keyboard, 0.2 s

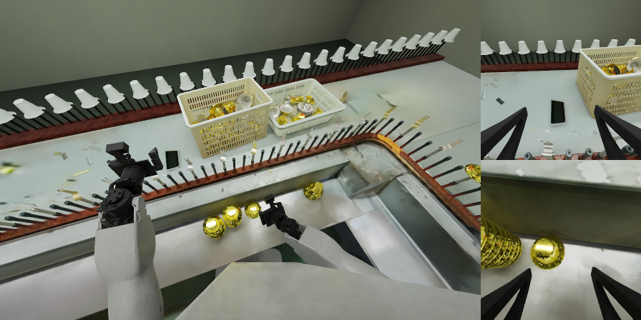R 132 795 195, -28 77 58, 91 1 42, 79. L -348 435 297, -23 26 94, 97 0 24, 89. Base. Head 0 58. Camera 944, 0 85 53, 100 0 0

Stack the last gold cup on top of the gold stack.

R> a28 f2 s6 q1 z2 L> x1
